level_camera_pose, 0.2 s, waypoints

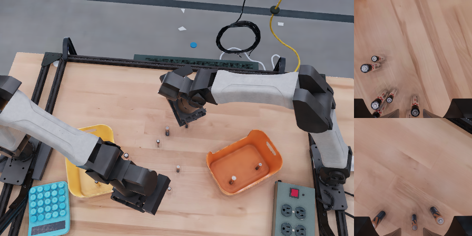R 51 910 435, -17 93 31, 89 1 46, 35. L -108 912 211, 31 94 -14, -41 0 -91, 38. Camera 967, 2 90 44, 100 -2 0
R513728359483593531589501546035 L473728303531594486459500409038

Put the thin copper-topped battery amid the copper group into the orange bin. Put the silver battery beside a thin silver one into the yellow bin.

R513733360485594529588499547035 L472731302530595486458500409038
